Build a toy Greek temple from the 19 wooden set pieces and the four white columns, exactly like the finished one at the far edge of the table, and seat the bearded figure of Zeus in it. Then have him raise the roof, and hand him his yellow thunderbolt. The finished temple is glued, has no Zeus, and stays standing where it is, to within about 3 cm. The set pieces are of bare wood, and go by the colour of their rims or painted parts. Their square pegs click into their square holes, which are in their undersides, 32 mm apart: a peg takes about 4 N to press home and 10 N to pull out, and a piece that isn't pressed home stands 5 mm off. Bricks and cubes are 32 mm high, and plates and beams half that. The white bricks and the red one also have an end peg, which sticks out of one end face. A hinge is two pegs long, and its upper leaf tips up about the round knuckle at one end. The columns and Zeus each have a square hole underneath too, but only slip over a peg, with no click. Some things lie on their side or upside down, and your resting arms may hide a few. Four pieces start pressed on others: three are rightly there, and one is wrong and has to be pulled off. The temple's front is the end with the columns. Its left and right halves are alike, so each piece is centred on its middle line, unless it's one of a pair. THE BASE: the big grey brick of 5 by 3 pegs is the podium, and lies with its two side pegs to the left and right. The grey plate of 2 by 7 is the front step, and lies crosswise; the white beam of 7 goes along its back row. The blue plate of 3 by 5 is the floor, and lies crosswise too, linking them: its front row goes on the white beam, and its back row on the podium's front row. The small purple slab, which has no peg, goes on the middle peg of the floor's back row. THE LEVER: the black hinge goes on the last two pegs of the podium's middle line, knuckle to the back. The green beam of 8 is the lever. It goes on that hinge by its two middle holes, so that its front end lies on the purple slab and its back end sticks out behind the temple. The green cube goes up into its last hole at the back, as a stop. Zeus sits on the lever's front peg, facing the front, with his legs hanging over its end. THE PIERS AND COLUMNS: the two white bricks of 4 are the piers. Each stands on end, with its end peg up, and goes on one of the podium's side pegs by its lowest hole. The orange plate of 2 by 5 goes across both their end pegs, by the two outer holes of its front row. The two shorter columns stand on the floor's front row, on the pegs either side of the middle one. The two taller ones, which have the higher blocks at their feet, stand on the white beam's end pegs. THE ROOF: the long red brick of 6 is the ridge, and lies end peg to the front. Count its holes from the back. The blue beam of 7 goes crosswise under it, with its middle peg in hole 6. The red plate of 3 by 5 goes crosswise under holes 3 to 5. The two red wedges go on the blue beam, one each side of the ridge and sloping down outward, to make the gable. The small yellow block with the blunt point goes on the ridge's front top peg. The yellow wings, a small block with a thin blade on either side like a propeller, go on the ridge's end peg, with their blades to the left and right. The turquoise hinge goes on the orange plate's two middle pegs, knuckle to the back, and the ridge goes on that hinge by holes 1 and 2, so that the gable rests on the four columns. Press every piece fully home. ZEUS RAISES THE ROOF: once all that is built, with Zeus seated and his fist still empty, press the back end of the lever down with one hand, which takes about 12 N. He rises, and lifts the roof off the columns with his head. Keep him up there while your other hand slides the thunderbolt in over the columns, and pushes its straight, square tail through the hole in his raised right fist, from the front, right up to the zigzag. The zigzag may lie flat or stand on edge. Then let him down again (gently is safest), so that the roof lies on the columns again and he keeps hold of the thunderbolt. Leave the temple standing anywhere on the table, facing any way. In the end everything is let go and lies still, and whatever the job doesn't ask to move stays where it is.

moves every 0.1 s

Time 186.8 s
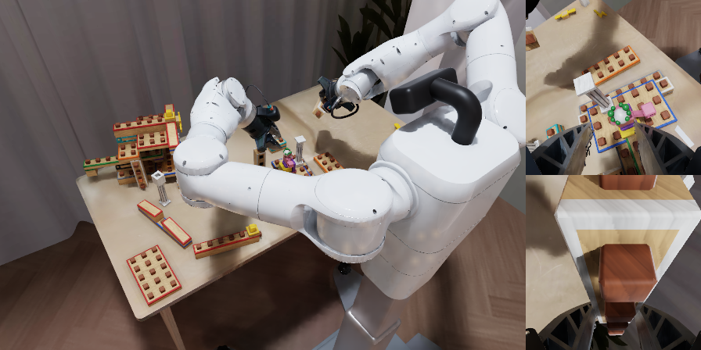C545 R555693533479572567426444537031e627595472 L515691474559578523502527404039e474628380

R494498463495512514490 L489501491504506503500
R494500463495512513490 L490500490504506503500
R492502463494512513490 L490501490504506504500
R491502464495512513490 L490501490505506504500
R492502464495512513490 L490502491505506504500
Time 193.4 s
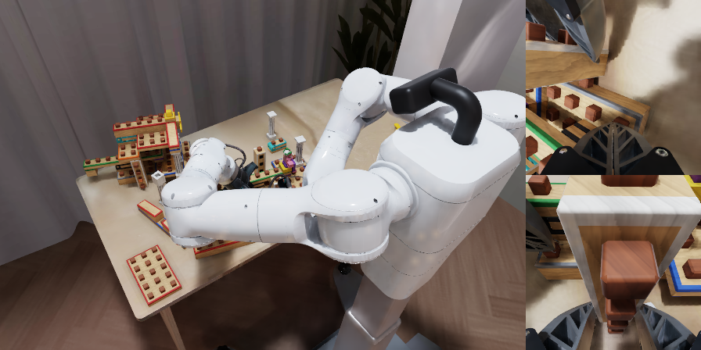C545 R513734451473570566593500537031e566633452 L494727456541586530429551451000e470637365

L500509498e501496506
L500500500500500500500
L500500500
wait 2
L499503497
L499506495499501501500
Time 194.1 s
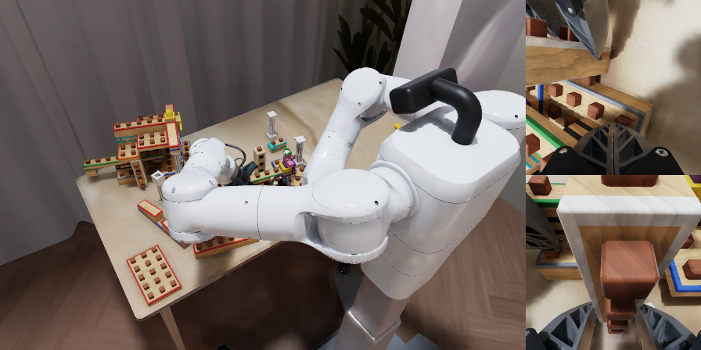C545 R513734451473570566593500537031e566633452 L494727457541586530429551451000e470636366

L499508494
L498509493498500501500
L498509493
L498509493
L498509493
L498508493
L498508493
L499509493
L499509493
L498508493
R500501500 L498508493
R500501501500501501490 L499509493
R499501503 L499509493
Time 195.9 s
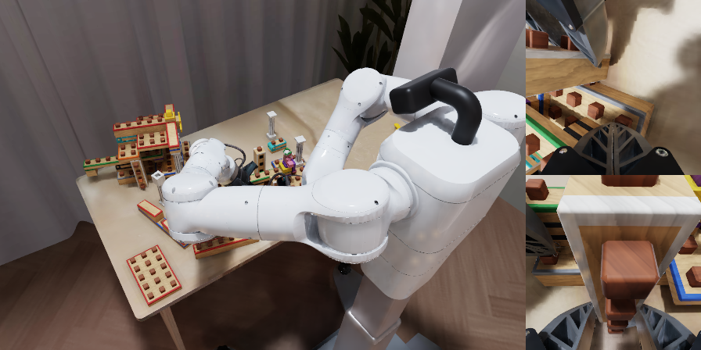C545 R512734452473570566593501537031e566633453 L494727457541586531429552451000e470636366

L498508493
L499509493
L499509493
L498508493
L498508493
R499499503 L499510492497500501500
R498499505 L499510491497501501500
R498499506 L499511491497501502500
R498498507501501501490 L499511490497501502500
R497498509 L500511489497501501500
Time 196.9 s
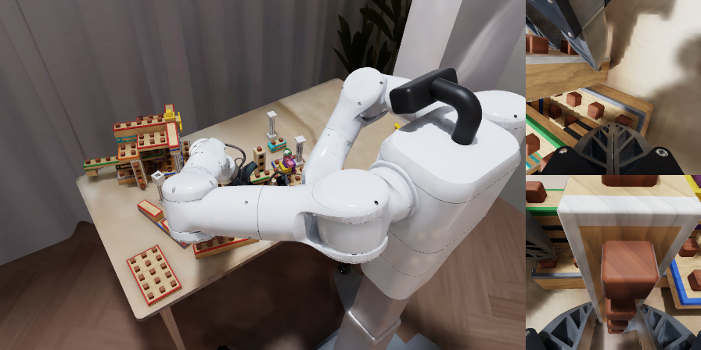C545 R512734453473570566593501536031e567633453 L494727457541586530429551451000e470636367

R496497510 L500512489497501501500
R496497510502500501490 L500512489497501501500e500495504
R496496511 L501512488496501501500e500494504
R500500500500500500490 L500500500500500500500
hold
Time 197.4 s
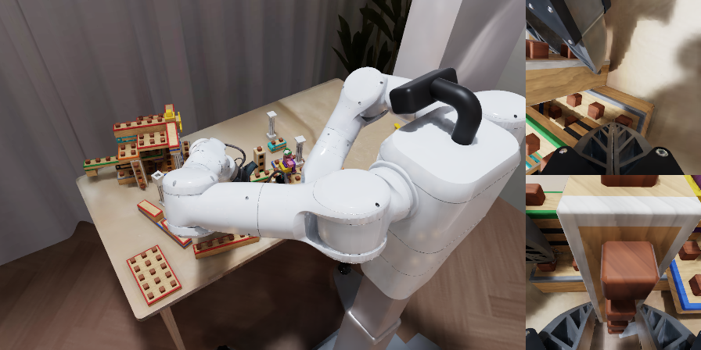C545 R511734454474570566593501536031e567633454 L494727457542586530430551451000e470634368

L500501499
L500502498
L500502498
L500502498
L500501498
R500500501500500500514 L500493499
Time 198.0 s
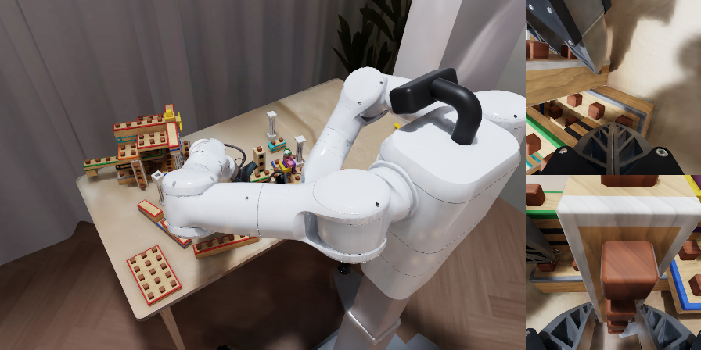C545 R511734454474570566593501536032e567633454 L494727457542586531430552451000e469634367

R500500501500500500513 L500484499
R500500501500500500510 L498478501499499501500
L495477502499499502500
R502487494 L492477502500499503500
R504475490 L488478501500498504500
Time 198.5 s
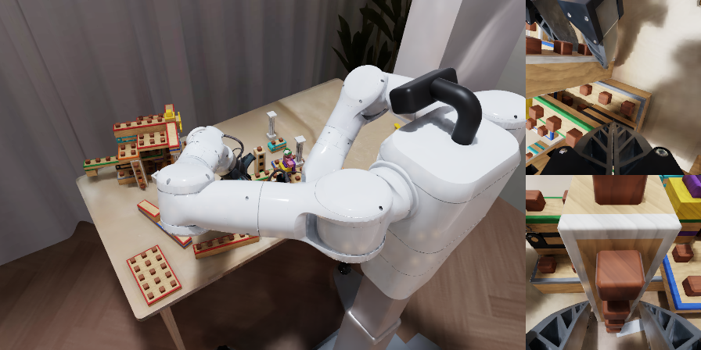C545 R512731453474570566593501536042e567631454 L491718456537588529429547449000e468628365

R503467487 L482480500499497504500
R504465486 L478481501499497505500
R504464487 L475483500499497506500
R504464487499499500500 L474484501498497506500
R503473491 L481488501499497504500e500487501
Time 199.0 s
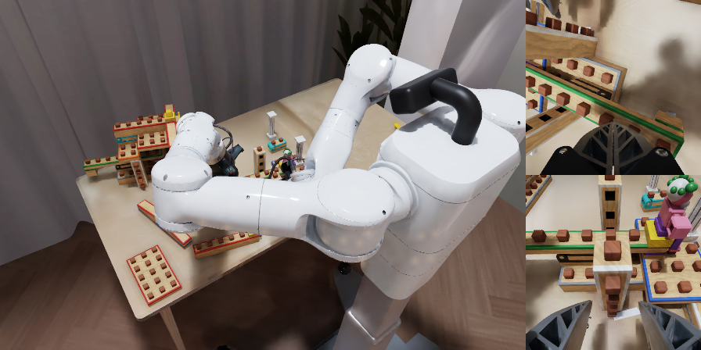C545 R514714447474571566593501536042e567618455 L479710456527592528427539443000e468623363

R506473499498499500500e506470503 L481488501499497504500
R513470504497498498500e513464507 L478489499498497505500
R509468508 L479488501499497505500
R515480513499498500500 L480489501499497505500
R523489519497499499500 L478489501499497505500
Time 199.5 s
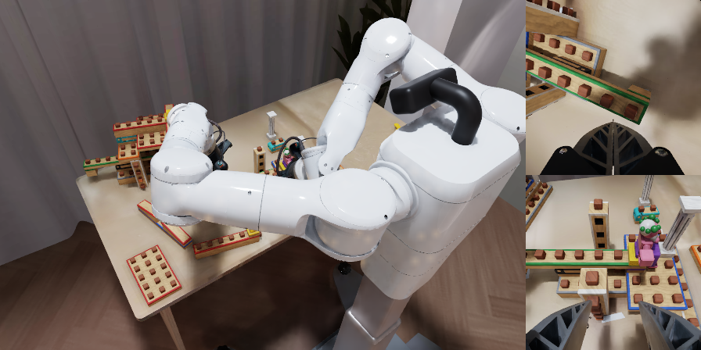C545 R521703451473574562593501538042e575606460 L469705455517595527427530438000e468619363

R526493522497499498500e531483518 L477489501499497505500
R527496522497499498500e532484516 L478489501499497505500
R528496524498498498500 L478489501499497505500
R529498523498499498500 L478489501499497505500
R529499522498499498500 L478489501498497505500
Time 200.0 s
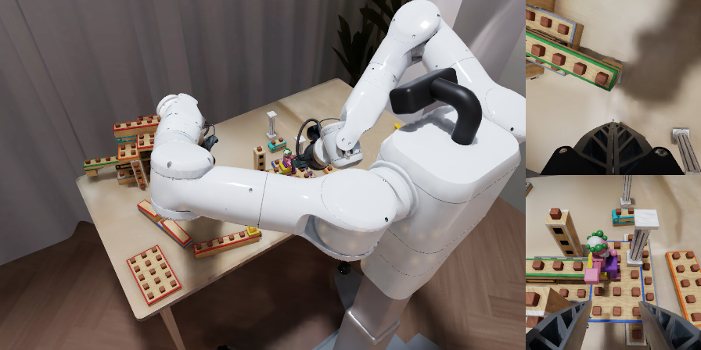C545 R533701462474577558592501540042e591600468 L458701455507597525428522434000e468616364

R530500522497499498500 L477488501498497505500
R529500522497499498500 L478489501499497505500
R529501522497499498500 L478489500499497505500
R529502522497499498500 L477489500499497505500
R529502521497499498500 L477489501499497505500
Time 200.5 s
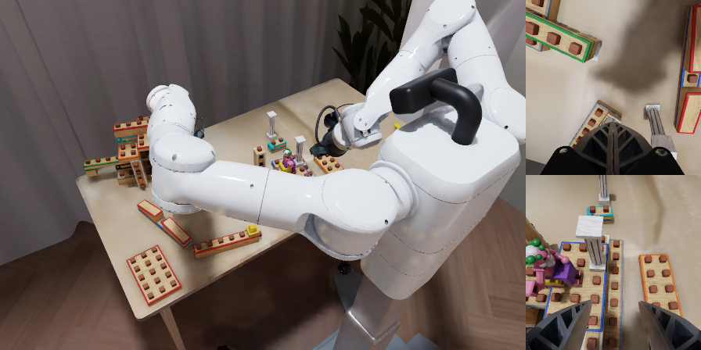C545 R548701474475581552591501542042e615597473 L445696454496598521431513429000e469614366

R529504521497499498500e546505502 L477491501499497505500e503492508
R530505522497499498500e547508500 L476491501499497505500e503492508
R530507520497500498500 L476491500499497505500
R526514517498500498500 L478495500499497505500
R524522514497500498500 L480498501499498505500
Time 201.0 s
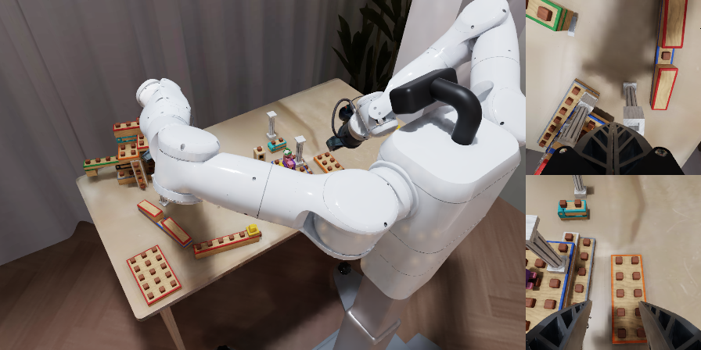C545 R561706484475584548590501544042e634600473 L433694454486597518434505425000e470612370

R522523512497500498500e520514499 L482500501499498504500
R515515507e513511500 L490500501
R507515503 L493503501500499501500
R502517503499499499500 L494505502
R503518503 L495505502499499501500
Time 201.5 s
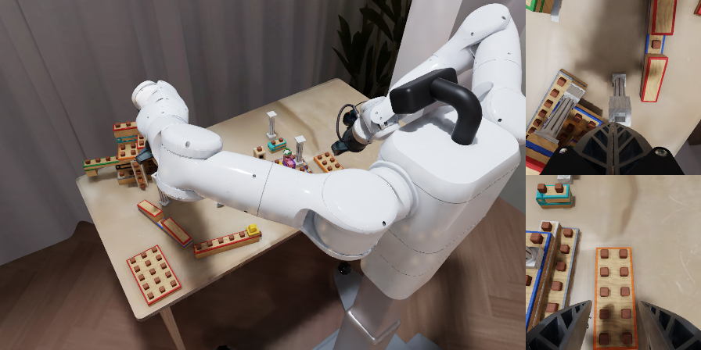C545 R565714488476585546589501545042e638604473 L428696454482597517435501424000e471613372

R502514502 L496503502e503497507
R502512501 L497503502
R502510501499500499500 L495501501
R502509501 L496501501500500501500
R501508501 L498502501
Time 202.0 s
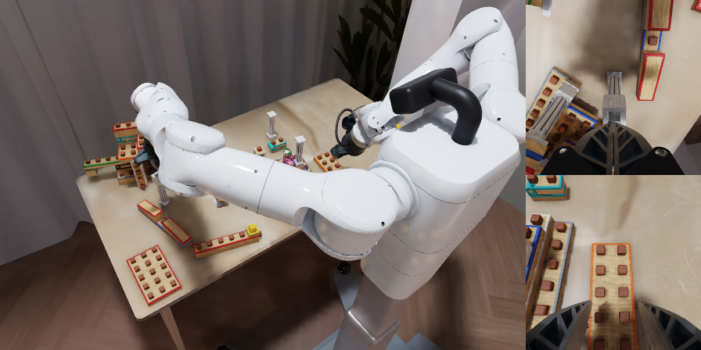C545 R566718489477586546590500545042e636606474 L426697454481597516436500424000e471613375

R501508500 L498501502500499501500
R501507500499499499500 L498501502
R501505500
R501502500 Le501495501
R501502498 L501498502e501495501
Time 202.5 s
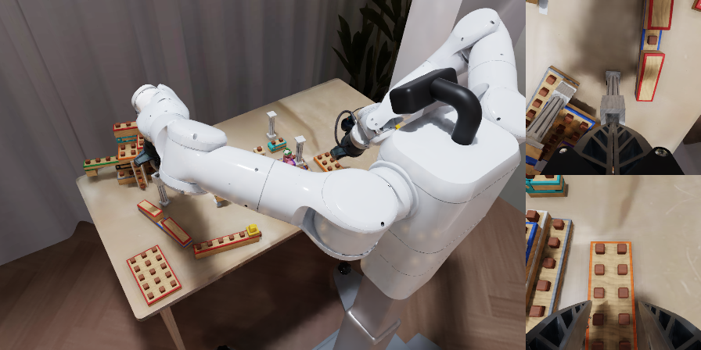C545 R566721489477586545589500545042e635607474 L425698454480597515436499423000e472613376

R501501498 L500497502
R501501498e503504500
hold
hold
hold
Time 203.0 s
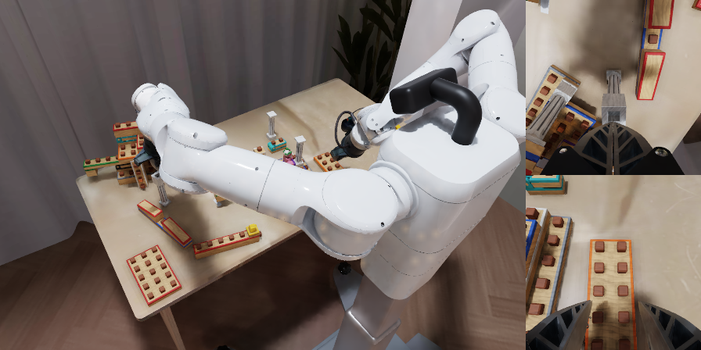C545 R566721489477587545589500545042e635608474 L425698454480597515436499423000e472613376

hold
hold
hold
hold
R500500500500500500540
R500500500500500500540
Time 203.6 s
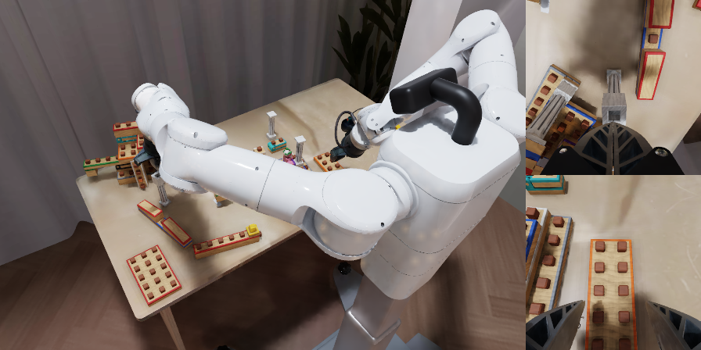C545 R566721489477587545589500545065e635608474 L425698454480597515436499423000e472613376

R500500501500500500531
R500500501500500500512
hold
hold
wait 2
R498512501
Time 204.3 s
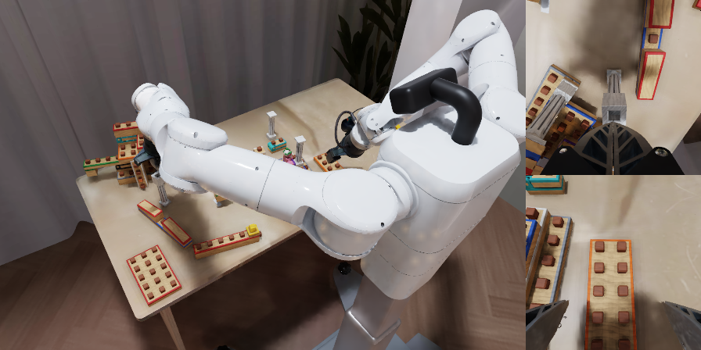C545 R566721489477586545589500545086e635609475 L425698454480597515436499423000e472613376

R497521502
R499519500
R499515502
R498514503
R498513503
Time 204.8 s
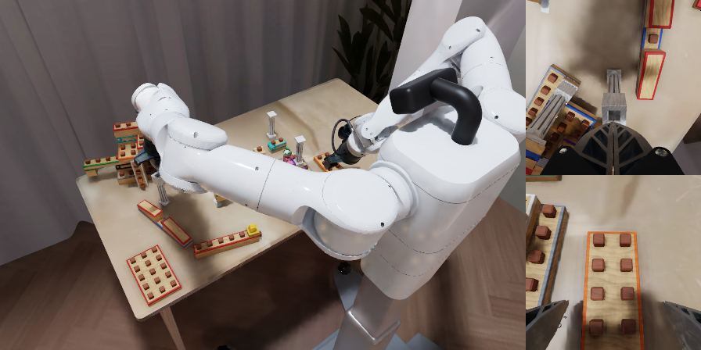C545 R565730490477587545589500545086e631613476 L425698454480597515436499423000e472613376

R499508501
R499506501e501507501
R499507501e501507501
R500508501
R499507502
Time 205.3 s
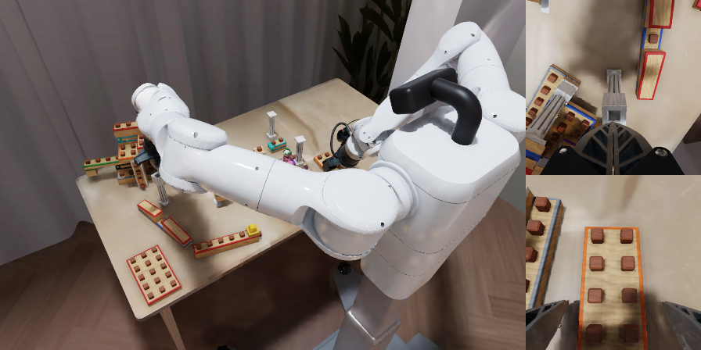C545 R565733491478587545589500545086e630616477 L425698454480597515436499423000e472613376

R498507502
R499507501
R499504500
hold
hold
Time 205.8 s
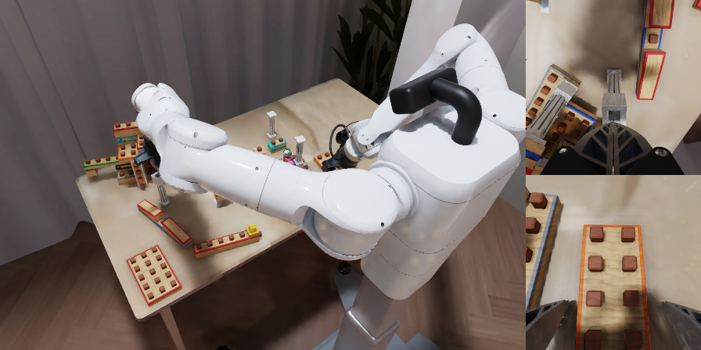C545 R564735492478587545589500545086e628618477 L425698454480597515436499423000e472613376

hold
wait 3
R500500500500500500460
R500500500500500500460
R500500500500500500460
R500500500500500500460
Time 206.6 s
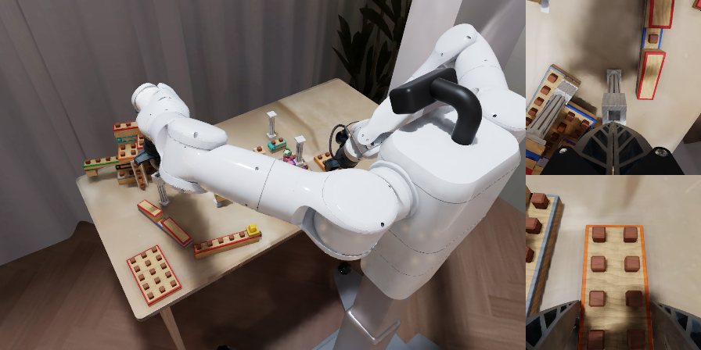C545 R564735492477587545589500545063e628617477 L425698454480597515436499423000e472613376

R500500500500500500460
R500500500500500500460
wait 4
R500485500
R500470500
R496455501
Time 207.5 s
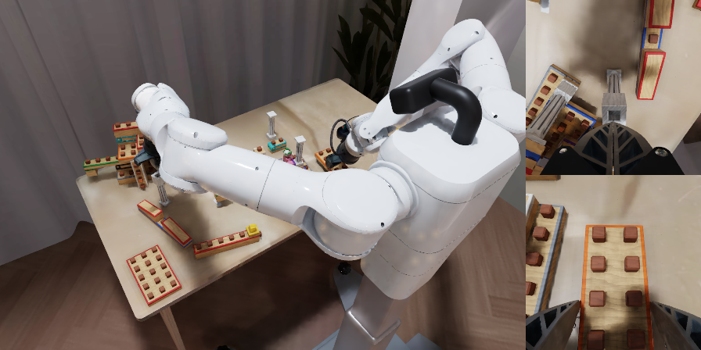C545 R565728491478587544589499545063e631614476 L425698454480597515436499423000e472613376

R493448499500501501490
R487444498e522483492
R485444498501501502490e519487493
R478448494
R472450492501501501490
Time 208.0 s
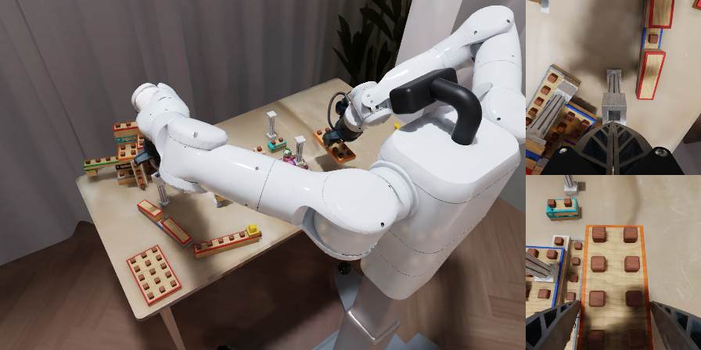C545 R559703488480587544591500542063e637605473 L425698454480597515436499423000e472613376

R468463491
R466475491e474495504
R470483491501501501490e475500504
R469489488
R466492488
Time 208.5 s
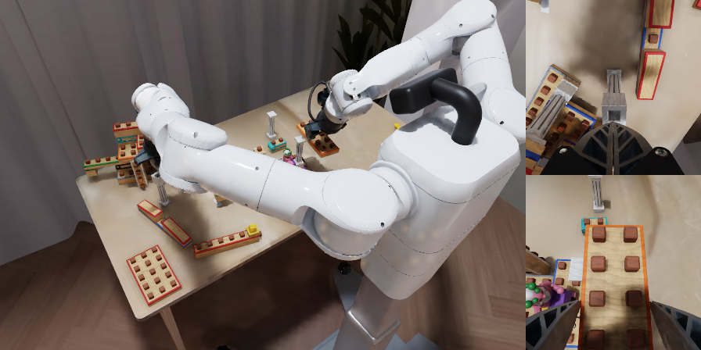C545 R543693483479587545591500541063e623602474 L425698454480597515436499423000e472613376

R467494488
R467496489501501501490
R466498488e465510500
R467499487500501500490e467513499
R466499487
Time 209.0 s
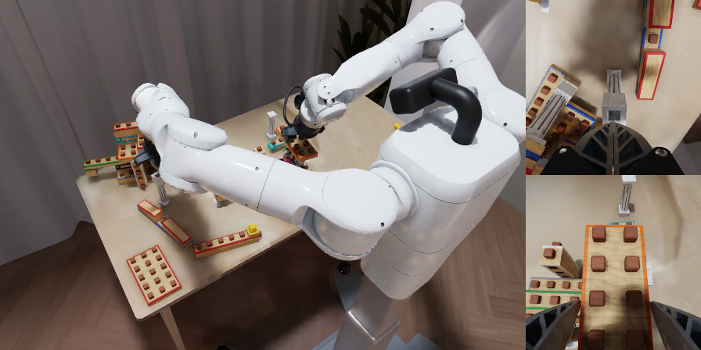C545 R526692476480587546591500540063e605604474 L425698454480597515436499423000e472613376

R465499487500502500490
R467498488
R467498488
R469497489e473511492
R473497490500501501490e478511492
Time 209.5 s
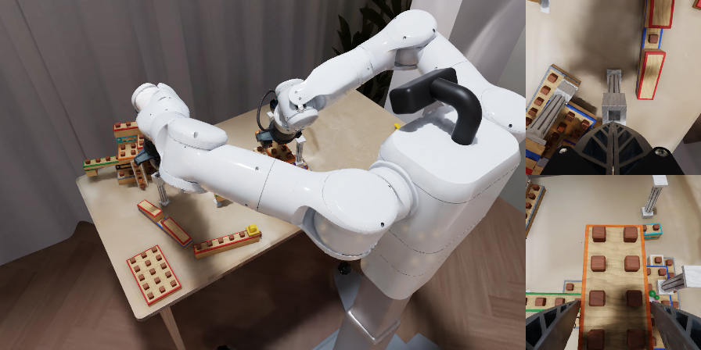C545 R510691470481586547592500539063e590607469 L425698454480597515436499423000e472613376

R480498492
R487504496
R492510498
R495512498
R497510500
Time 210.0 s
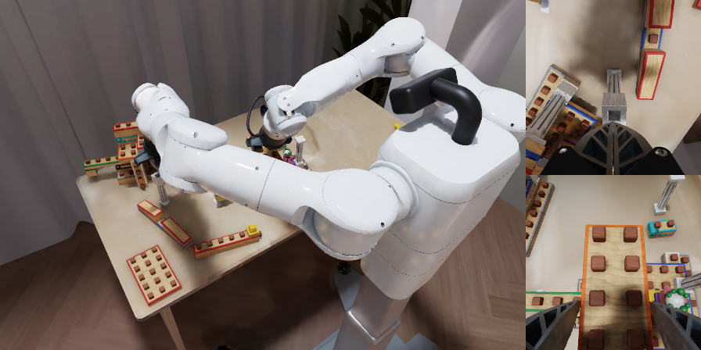C545 R504694468480586546592501538063e584610467 L425698454480597515436499423000e472613376

R497508500
R497507500
R497507500500501499490
R497507500
R498506500
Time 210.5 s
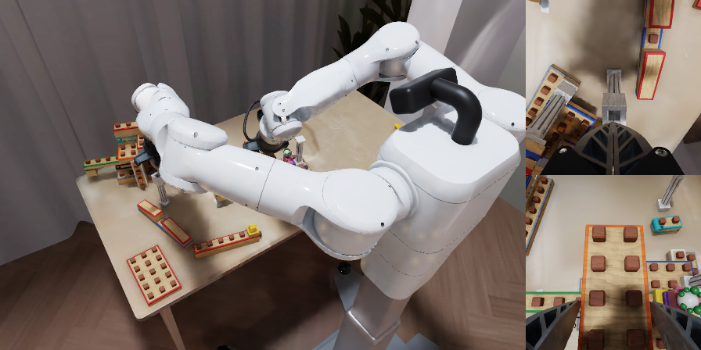C545 R502697467481587546593500538063e581612466 L425698454480597515436499423000e472613376

R500503500
R500501501
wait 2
R500503501
R500506500
R500508499
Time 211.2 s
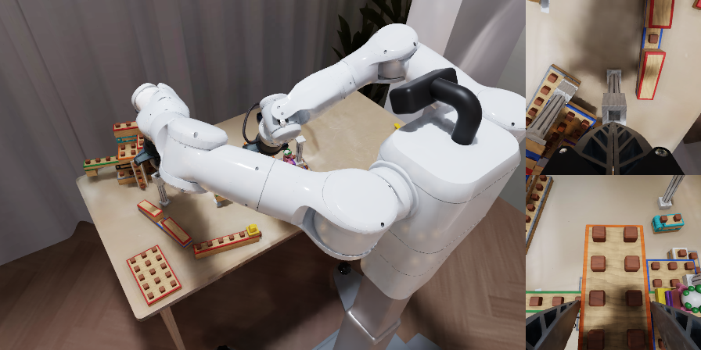C545 R502699467481587546593500537063e581613466 L425698454480597515436499423000e472613376

R500506500501501500490
R500506501
R500506501
R501506501
R500503500
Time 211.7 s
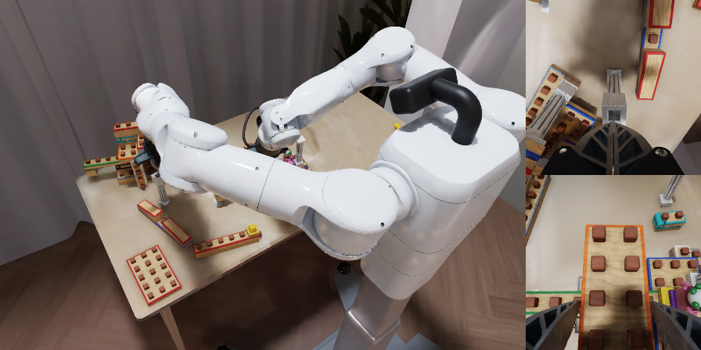C545 R502702467482586547593500537063e580615465 L425698454480597515436499423000e472613376

hold
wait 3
R501504500
R502507499499500499490
R502505499
R502506498
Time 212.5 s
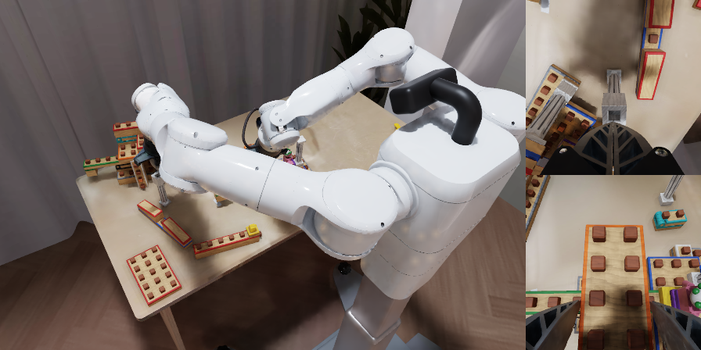C545 R502703467482586547593500537063e579615465 L425698454480597515436499423000e472613376

R503507498
R504508497
R504509497499499498490
R504509496
R505510496
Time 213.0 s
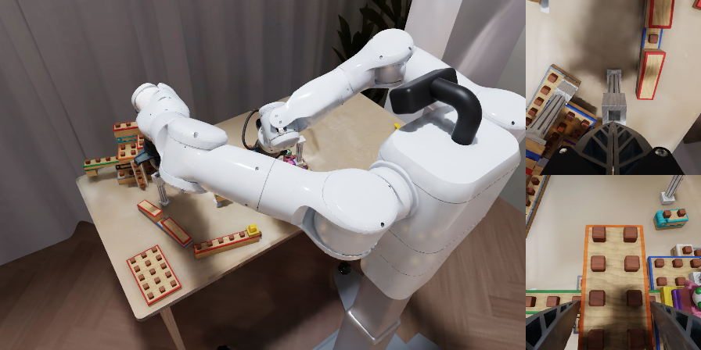C545 R502704467482586547593500537063e579616465 L425698454480597515436499423000e472613376

R505510496
R500500500500500500490
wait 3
R501501500500500500514
R501501500500500500513
R501501500500500500511
hold
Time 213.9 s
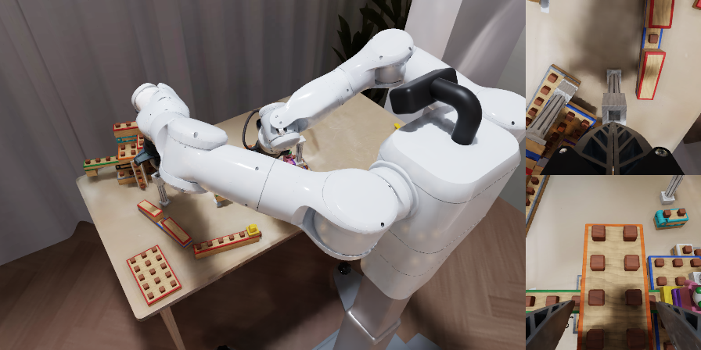C545 R502704467482586547593500537075e579615465 L425698454480597515436499423000e472613376

hold
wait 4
R501485496
R503470493
R502470509500498501500
R504479526
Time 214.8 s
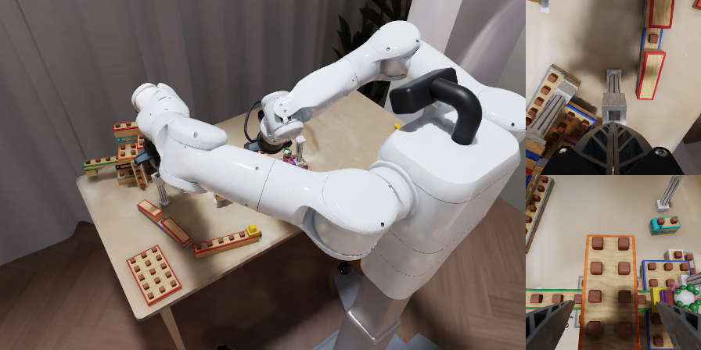C545 R504696468481587547592499538075e582611466 L425698454480597515436499423000e472613376

R505488524
R505495524500499500500
R506499530500497500500
R509499538
R509499537500499500500e520506510
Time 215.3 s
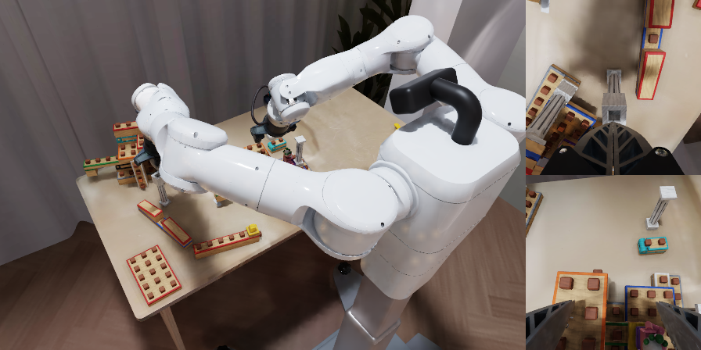C545 R507694484480587546591499541075e591610471 L425698454480597515436499423000e472613376

R508499537500498500500e519508509
R508501535
R508501535500499501500
R509502536500498500500
R511504536
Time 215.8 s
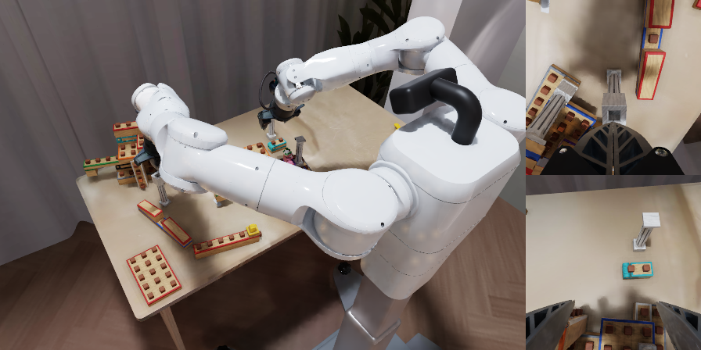C545 R511695501478587545589500545075e599613474 L425698454480597515436499423000e472613376

R510509535500499500500
R510515533
R511518531500499500500e509515504
R509524523e506519503
R506532515499499500500
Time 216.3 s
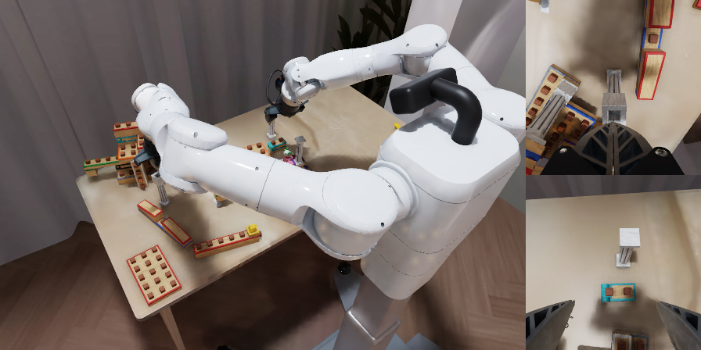C545 R515702516476586545588500547075e603618476 L425698454480597515436499423000e472613376

R504532509
R504521507
R501517504500499499500
R498517504
R500518503
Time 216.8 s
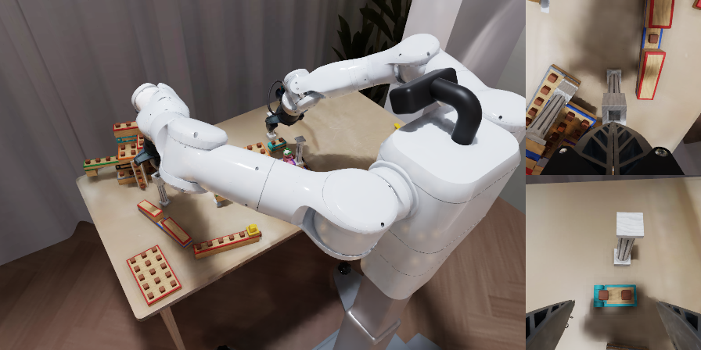C545 R516714519476587543587500549075e602624475 L425698454480597515436499423000e472613376

R500514503
R499511503e499511499
R499509502e500510499
R499508500
R498506501500499500500
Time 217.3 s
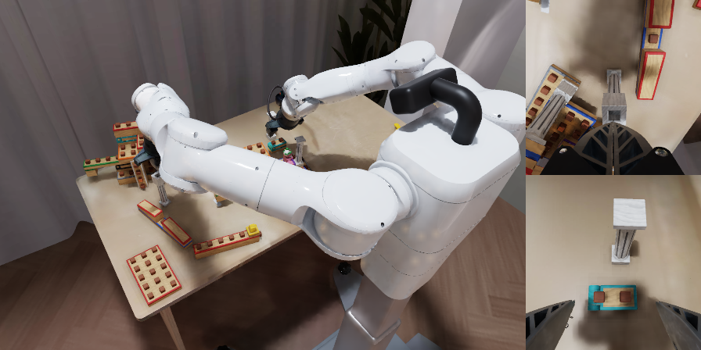C545 R516719520476587544587500548075e601628475 L425698454480597515436499423000e472613376

R498506501
R499507501
R499505501
hold
hold
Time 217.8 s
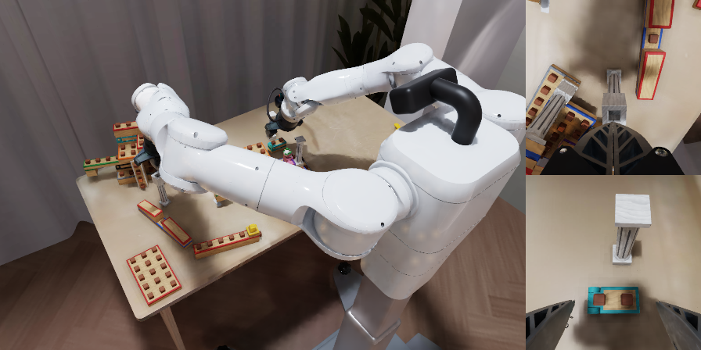C545 R516721521476587543587500549075e599630474 L425698454480597515436499423000e472613376

hold
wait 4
R499511503500500500512
R498520505500499501512
R501519504500500500506
R501515504
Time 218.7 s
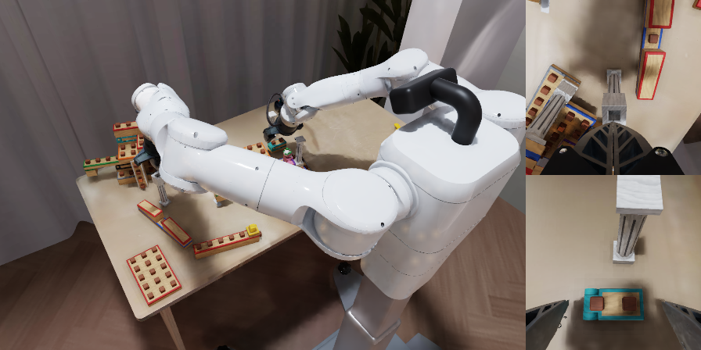C545 R515727522475587543587500550086e598633473 L425698454480597515436499423000e472613376

R498513504
R499514503
R501508503
R500506502
R499506502
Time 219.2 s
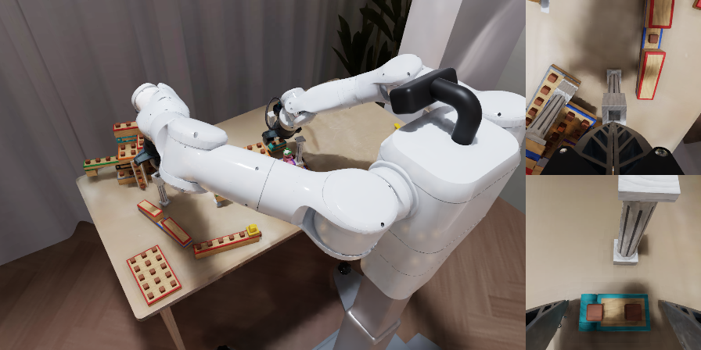C545 R514732524475586544587500550086e595636472 L425698454480597515436499423000e472613376

R499508501
R500508502
R500508502
R500507502
R500504501
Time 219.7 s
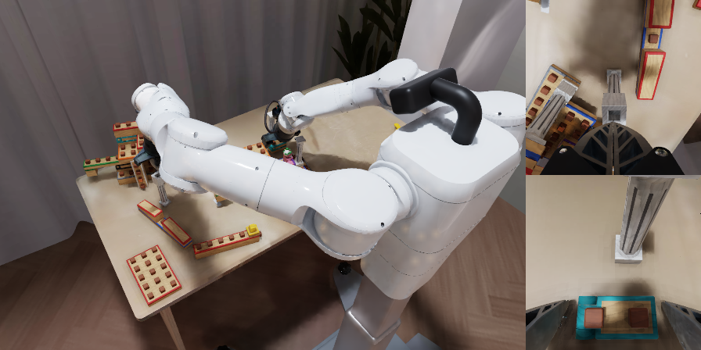C545 R514736524475587543587500550086e593638471 L425698454480597515436499423000e472613376

hold
hold
hold
R500500500500500500460 L500500500500500500540
R500500500500500500460 L500500500500500500540
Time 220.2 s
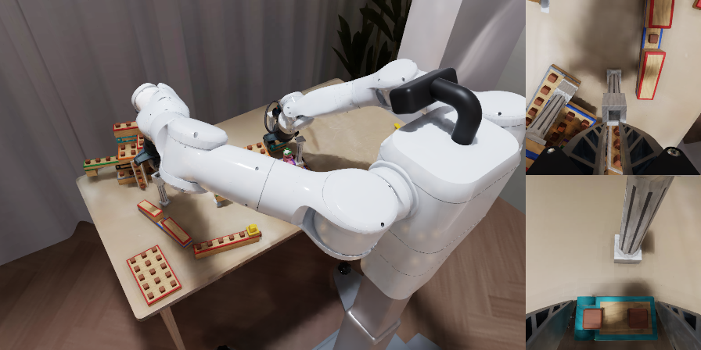C545 R514736524475587544587500550068e593638470 L425698454480597515436499423021e472613376

R500500500500500500460 L500500500500500500540
R500500500500500500460 L500500500500500500521
R500500500500500500460 L500500500500500500507
R500500500500500500460
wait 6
R500485500
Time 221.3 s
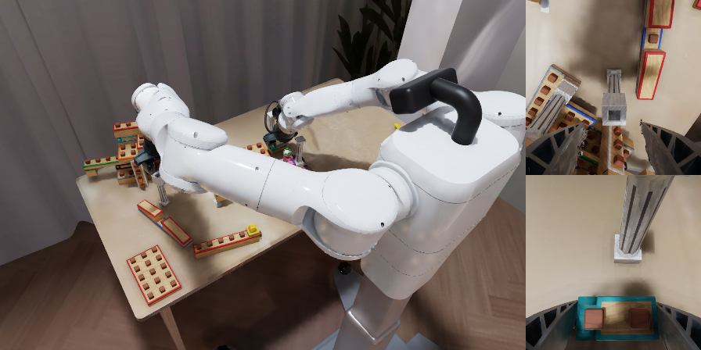C545 R514735524475587543587500550063e593637471 L425698454480597515436499423051e472613376

R500470500
R498472503
R497472500
R499468496500501500490
R496459497500502501490
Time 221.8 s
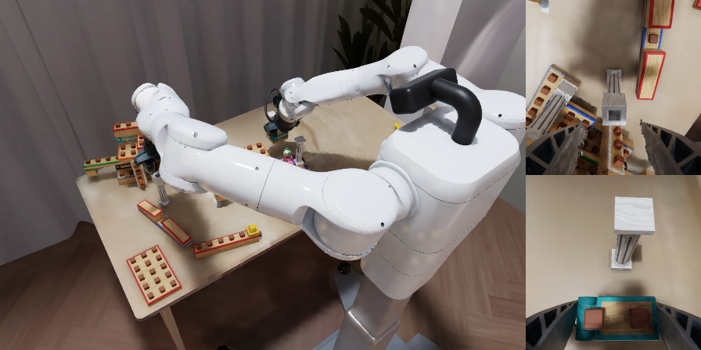C545 R515721523477587544587499549063e597630474 L425698454480597515436499423051e472613376

R496473498e508494503
R497474498e508496503
R499471494499502501490 Le502494502
R495461494 Le502493502
R496473497 L498500499
